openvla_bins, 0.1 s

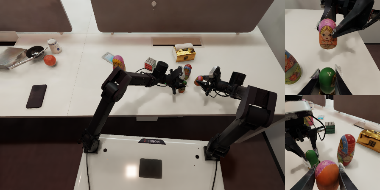R 324 -88 921, -78 -36 52, 60 -68 43, 34. L 243 -66 953, 94 17 30, 1 86 -52, 26. Camera 866, 1 -51 -86

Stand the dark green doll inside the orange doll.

128 128 128 128 128 128 59 128 130 132 128 128 128 32
